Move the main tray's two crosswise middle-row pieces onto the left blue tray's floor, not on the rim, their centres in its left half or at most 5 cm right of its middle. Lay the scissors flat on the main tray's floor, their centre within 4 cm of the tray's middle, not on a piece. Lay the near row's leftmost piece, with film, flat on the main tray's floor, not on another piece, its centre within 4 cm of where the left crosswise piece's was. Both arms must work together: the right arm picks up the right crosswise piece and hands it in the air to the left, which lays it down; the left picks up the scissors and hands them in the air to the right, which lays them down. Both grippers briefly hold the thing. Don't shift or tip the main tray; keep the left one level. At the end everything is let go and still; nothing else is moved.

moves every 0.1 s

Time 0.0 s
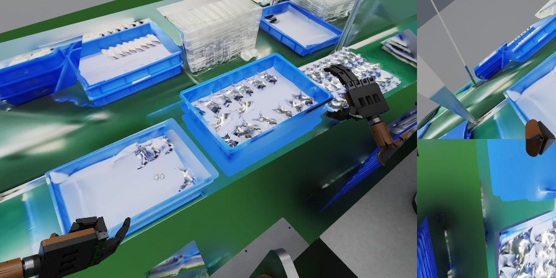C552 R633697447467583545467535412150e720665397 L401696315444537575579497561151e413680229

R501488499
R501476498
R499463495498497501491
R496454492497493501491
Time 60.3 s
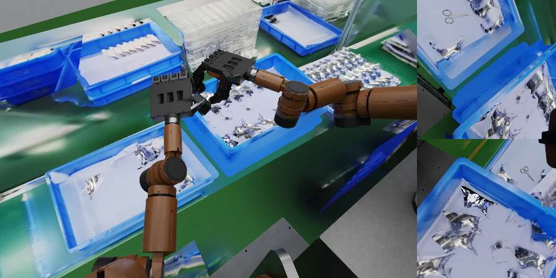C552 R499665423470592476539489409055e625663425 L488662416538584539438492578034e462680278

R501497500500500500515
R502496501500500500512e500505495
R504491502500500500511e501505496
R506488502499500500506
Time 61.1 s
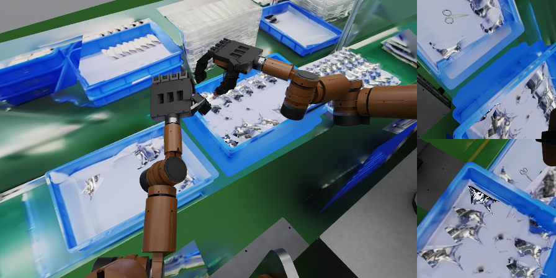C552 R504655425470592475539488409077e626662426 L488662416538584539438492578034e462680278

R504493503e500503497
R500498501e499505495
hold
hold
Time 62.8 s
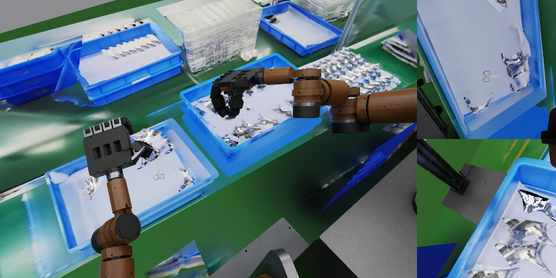C552 R519680412505584446527447420043e623665419 L434680381523584548419490557034e443691240

R509527490490500487500 L457530463496491500500
R503518496493501491500 L458531463495491501500
R501509499497501495500 L459531463495491501500e487495466
L460532464495491500500e486493469
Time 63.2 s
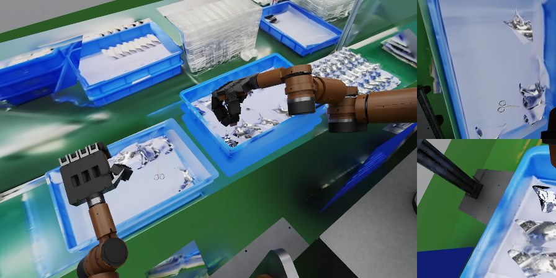C552 R520687410513578439519437425043e620664418 L418691367517587546412492547034e439690227

L462535465495492499500
L461535464494492500500
L462537465493491501500
L464539467493490500500
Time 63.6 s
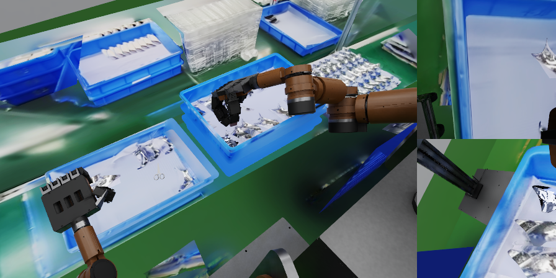C552 R520687410513578439519437425043e620664418 L399708351511591539406496534034e436687216

L470542473493491499500
L476543478493492499500
L488536488495495500500
L497530496497497500500
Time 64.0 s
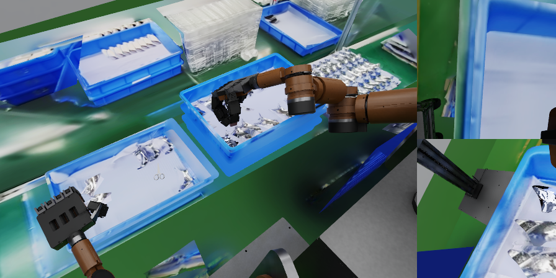C552 R520687410513578439519437425043e620664418 L391725343508594532403499525034e438687214

L500523499
L500518500
L500515501
L500512501
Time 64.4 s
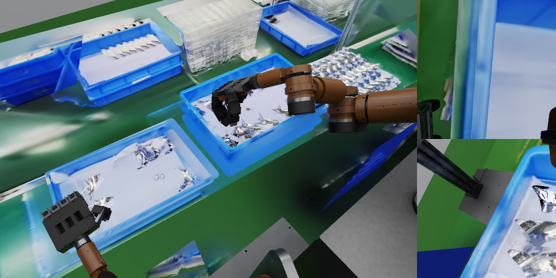C552 R520687410513578439519437425043e620664418 L391732343508595532403500524034e437688217

L500510500
L500509500
L500505500e492497502
Le493497501
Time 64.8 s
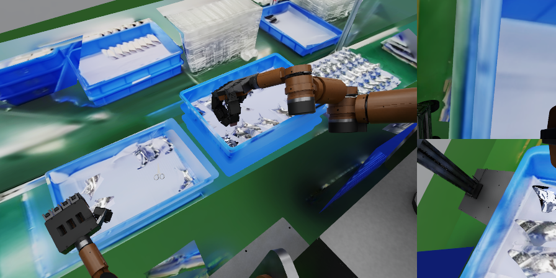C552 R520687410513578439519437425043e620664418 L391735343508595532403500524034e435687218

hold
hold
hold
L498499500500500500513
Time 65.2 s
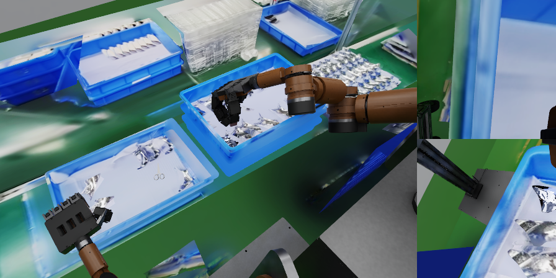C552 R520687410513578439519437424043e620664418 L391735343508595532403500524038e434687218

L497497500500500500513
L497496499500500500520
L498497499500500500515
L498496499500500500519
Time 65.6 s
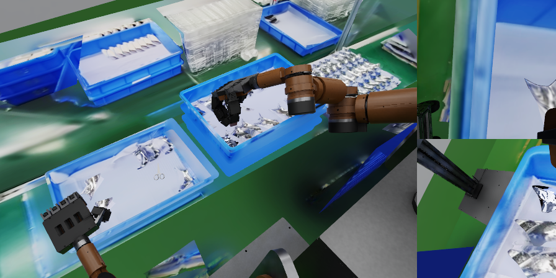C552 R520687410513578439519437424043e620664418 L390734343508595532403500524067e434686217

L498494499500500500513e493496498
L499488500500500500508e494497496
L500483500
L500475500
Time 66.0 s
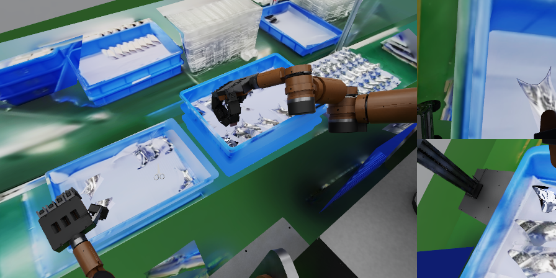C552 R520687410513578439519437424043e620664418 L389727343507595531403499525081e433686215

L500468500
L500466500
L500468500
L500482500
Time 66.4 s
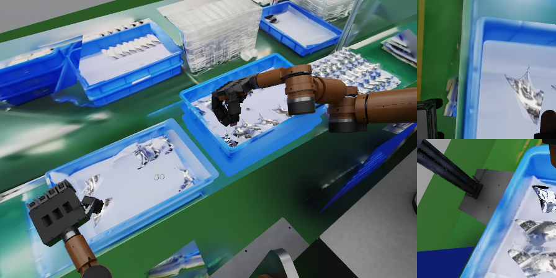C552 R520687410513578439519437424043e620664418 L389715343507595531403499525080e437687214

L500496500
hold
hold
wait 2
R501508491
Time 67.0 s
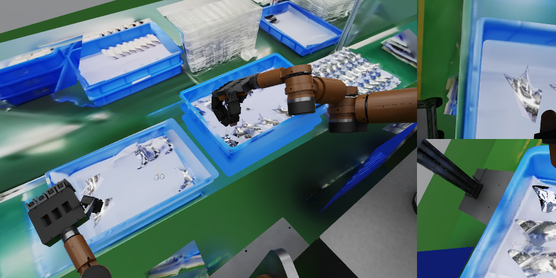C552 R520687409513578439519437424043e620665418 L389714343508595532403500524080e438687214

R503517483499499500500
R505523478
R505525477
R504521483
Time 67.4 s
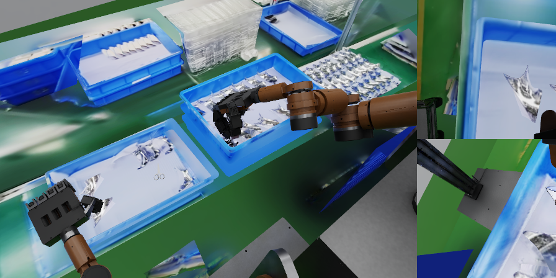C552 R522696401514578438520437425043e623670414 L389714343508595532403500524080e438687214

R504517490
R502514496e508502506
R501511499e506499508
R501508502
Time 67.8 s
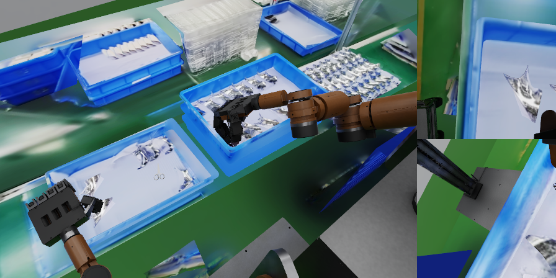C552 R522701399514577438520437425042e625671414 L389714343508595532403500524080e438687214

R500507500
R500505500
R501502500
hold
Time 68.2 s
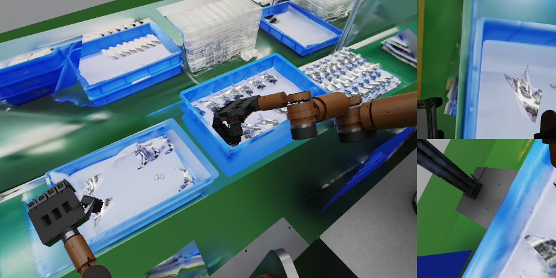C552 R522703399514577438520437425042e626671414 L389714343508595532403500524080e438687214

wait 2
R498501504501501501500
R495501507
R493501508502502500500
R492501511503503500500
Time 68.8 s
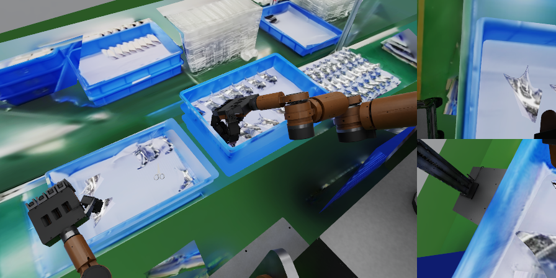C552 R520703402511579440519439423042e625670414 L389714343508595532403500524080e438687214

R491501511503503500500
R491501511503503500500e494492505
R491500510503502501500e494492506
R492501512504502500500
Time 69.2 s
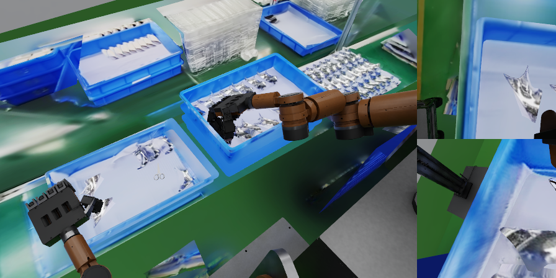C552 R516703407509582443516443420042e623668415 L389714343508595532403500524080e438687214

R493501510503502500500
R493500508502502500500
R496501504
hold
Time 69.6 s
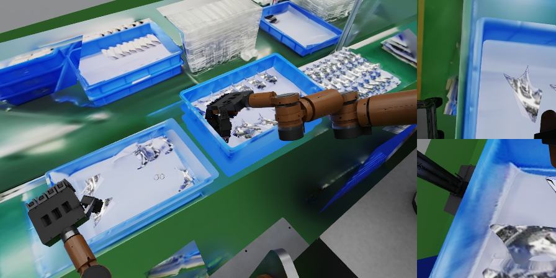C552 R514704409508583445514445418042e621667415 L389714343508595532403500524080e438687214

hold
hold
R498500503
R496500506
R494500509500501501500
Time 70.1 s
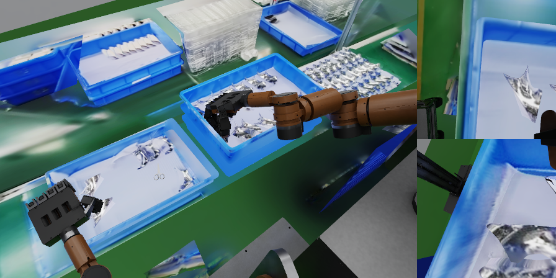C552 R513704411507583445514445418042e620666415 L389714343508595532403500524080e438687214

R493500511
R494500512
R494499512500501500500
R494499512
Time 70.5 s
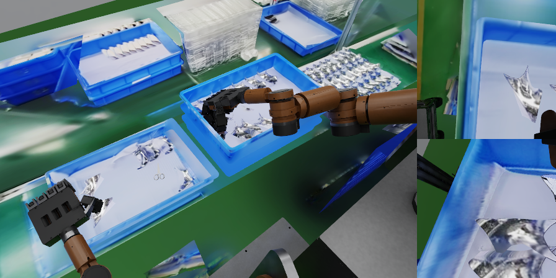C552 R510704416506583445513445418043e619664416 L389714343508595532403500524080e438687214

R494500512
R494500513
R495500513
R496500511
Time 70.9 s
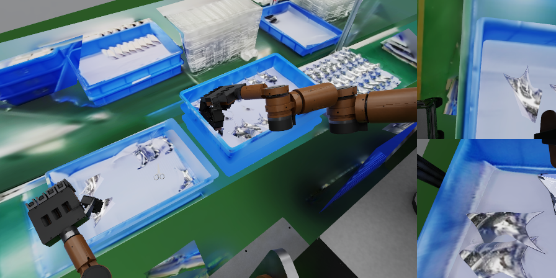C552 R508704421506583445513445418043e618662417 L389714343508595532403500524080e438687214

R496500510
R497500505
hold
hold
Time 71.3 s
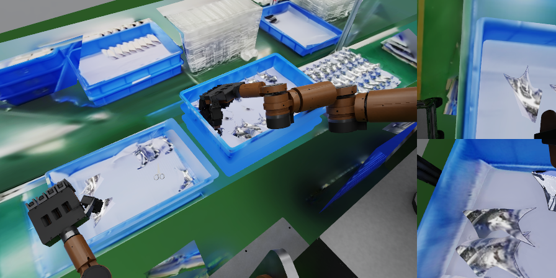C552 R507704423506583445513445418043e618661418 L389714343508595532403500524080e438687214

hold
R500494500
R501488500
R502487497
R503489494499500501500
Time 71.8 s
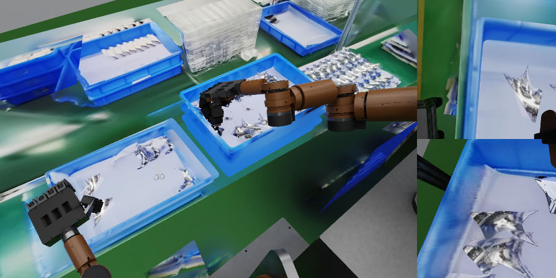C552 R507699422506583445513445418043e618661418 L389714343508595532403500524080e438687214

R507492484496499504500
R510495477495498506500
R508505484497499503500
R505512491
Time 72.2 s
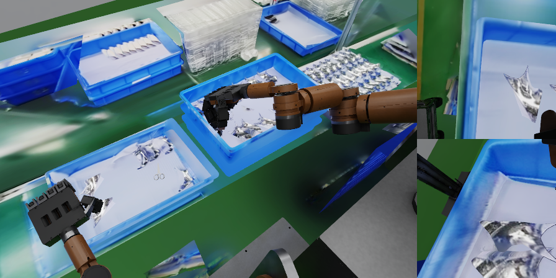C552 R510699415502581441518442421043e622665418 L389714343508595532403500524080e438687214

R502511496
R501509499
R501508500
R500507500
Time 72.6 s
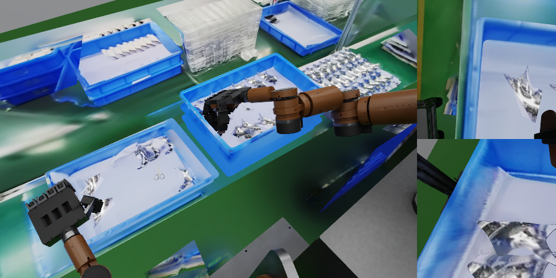C552 R510702414502581441518441421042e623667418 L389714343508595532403500524080e438687214

R500504500
R501502500
hold
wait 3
R499501502
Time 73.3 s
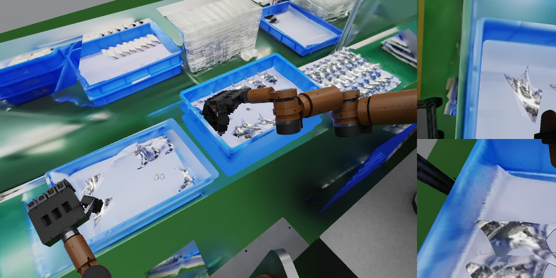C552 R510703414502581441518441421042e623667417 L389714343508595532403500524080e438687214

R498501505
R497500508
R497500509
R497500508
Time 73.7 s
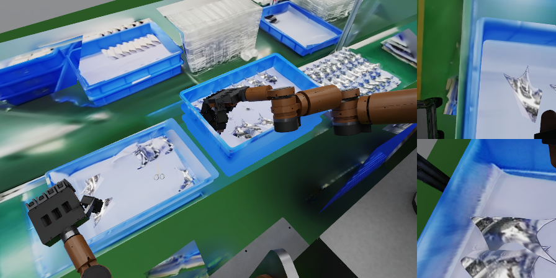C552 R509703417502581441518441421042e623666418 L389714343508595532403500524080e438687214

R497500507
R499500505
hold
hold
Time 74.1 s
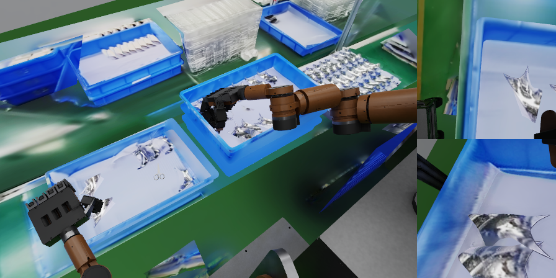C552 R509703419502581441518441421043e622665419 L389714343508595532403500524080e437687214

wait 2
R500493500 L509496507498505502500
R500486500 L519492515496510504500
R500478501 L529491526495513509500
R502474502 L536491534493514513500
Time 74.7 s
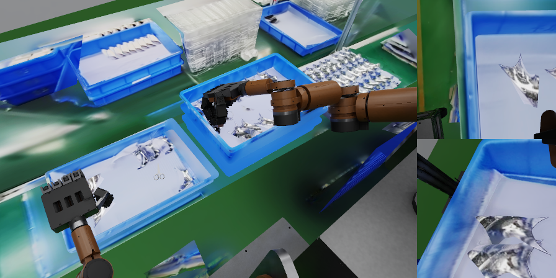C552 R509697419503581441518441421043e621663420 L399712351501597523409492540080e435687218

R499475518502503499500 L539493538492514514500
R495477534503505497500 L540495540493513514500
R494478537503506497500 L540499540491513515500
R494479535503506497500e484482499 L539501541490514515500
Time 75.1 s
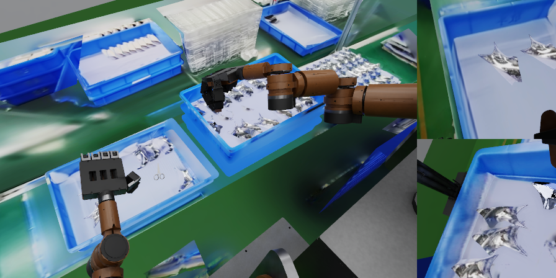C552 R508688430502583444510444418043e617656423 L414711365484598512421480557080e440691230

R495485525502504497500e487488497 L538506541488517511500
R496489515500503499500 L536512539484520509500
R498495508 L525515528483522502500
R500499502 L515517518482523496500
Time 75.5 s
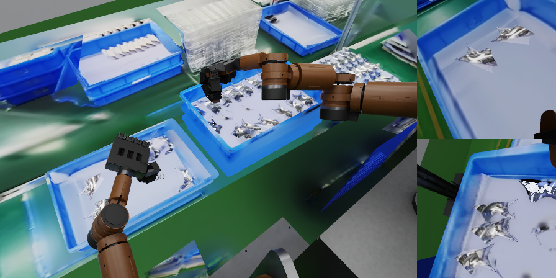C552 R507684438502583445505445417043e613652423 L430719380474596494449492585080e448690254

L509515509484524493500e462480541
L509512504486524490500e463475541
L522507506487525490500
L533503510488526492500
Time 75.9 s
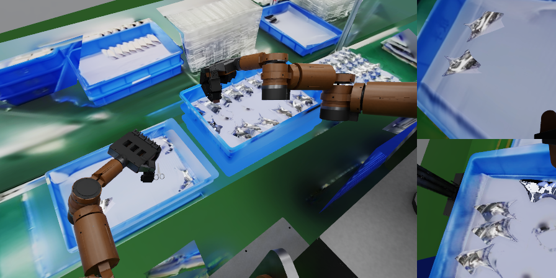C552 R507684438502583445505445417043e613652422 L439725382482596480486517597081e435679273

L538504516490523497500
Re498503495 L539505521493520502500
Re498503495 L530507516495514502500
L519507512496509501500
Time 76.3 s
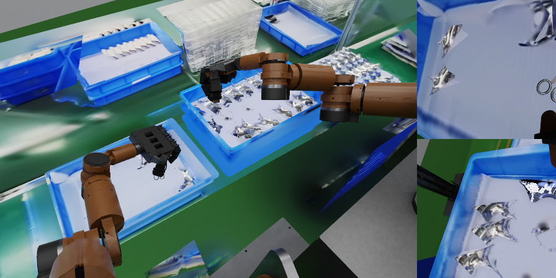C552 R507684438502583445505445417043e612653422 L451728388475594476509527596081e437664292

L509504506498504500500
L504497503
hold
hold
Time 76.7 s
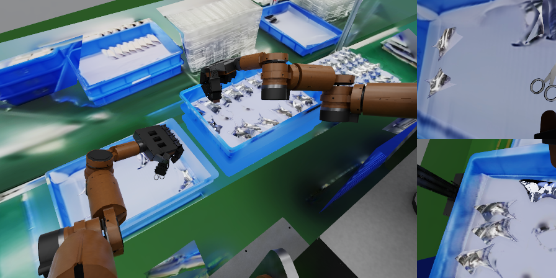C552 R507684438502583445505445417043e612653422 L454729390474594476513528595081e438660296

hold
hold
L499506498500494501500
L498512495500489501500
L498515493500488501500
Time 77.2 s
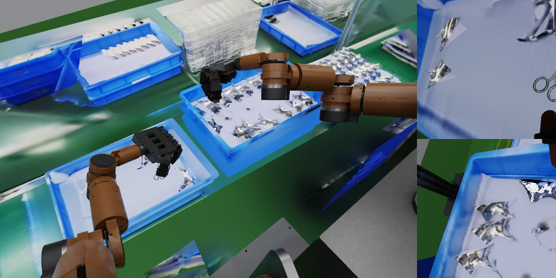C552 R507684438502583445505445417043e612653421 L453732389477593473501528596081e439666291

L498515493500487501500
L499515495500493501500
L500514498
L501509500
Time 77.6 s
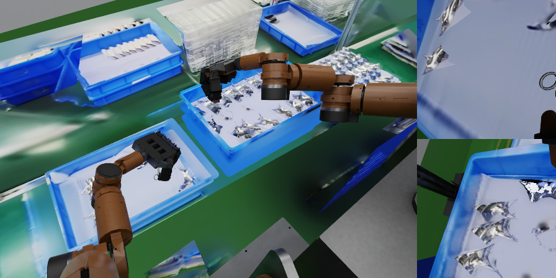C552 R507684438502583445505445417043e612653421 L452737388478593471493528596080e440672286

L501505500
L501504500
L500503500
L498502498
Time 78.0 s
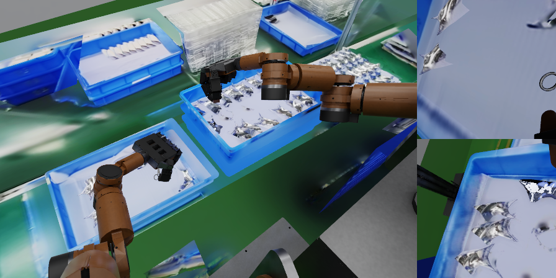C552 R507684438502583445505445417043e612653421 L452739388478593471493528596080e441672286

L496501496500499499500
L492500494500497500500
L489501493500497500500
L488501492500497500500
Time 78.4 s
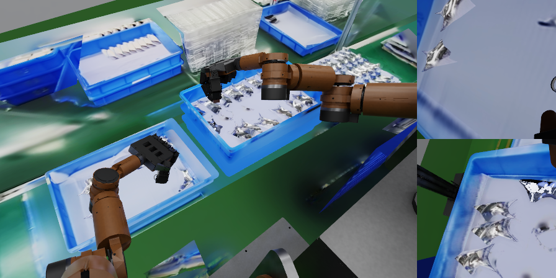C552 R507684438502583445505445417043e612653421 L449739385480593470489528595081e439674282

L488501492500497500500
L488501492500497501500
L488501491500497500500
L488501491500497500500
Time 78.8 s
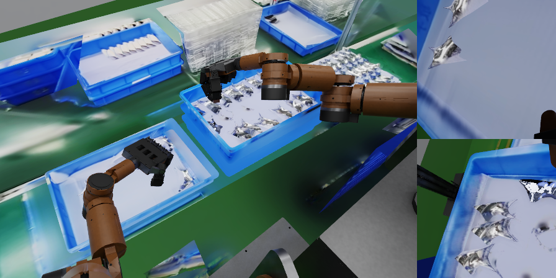C552 R507684438502583445505445417043e612653421 L444739382482593469485528595081e437677278

L489501491500497500500
L489501491500497501500
L489501491500497501500
L488501490500497500500
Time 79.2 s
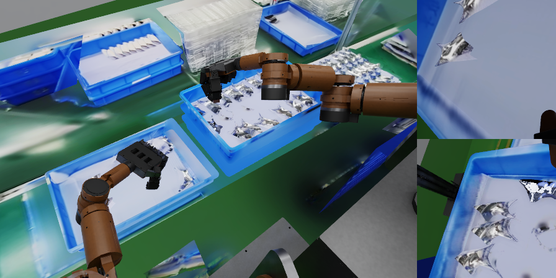C552 R507684438502583445505445417043e612653421 L439739378483593469480528594081e435679273

L489501490
L489501491500497500500
L489501491500496500500
L489501490500497501500
